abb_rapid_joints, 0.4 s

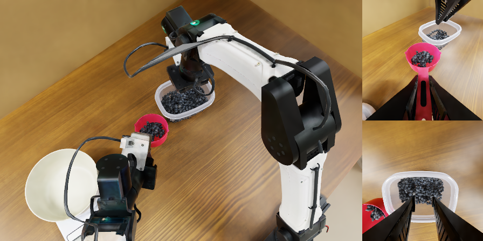R joints -10 119 97 -57 1 7, 438 -331 100, 19 -4 -98, -29 -96 -2, 28. L joints -42 117 63 18 10 7, 374 -128 84, 48 -67 -56, -81 -58 0, 19. Camera 145 -44 745, 32 -29 -90, -68 -74 0
T_ROB_R: MoveAbsJ [-10.1,118.8,97.3,-57.3,0.6,6.9], vmax, fine, tool0;
T_ROB_R: g_MoveTo 27.9;
T_ROB_L: MoveAbsJ [-41.8,116.7,63.5,17.9,10.2,7.1], vmax, fine, tool0;
T_ROB_L: g_MoveTo 18.6;

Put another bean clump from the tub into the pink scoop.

T_ROB_R: MoveAbsJ [-8.6,127.6,98.4,-54.1,0.9,7.9], vmax, fine, tool0;
T_ROB_L: g_MoveTo 0.0;
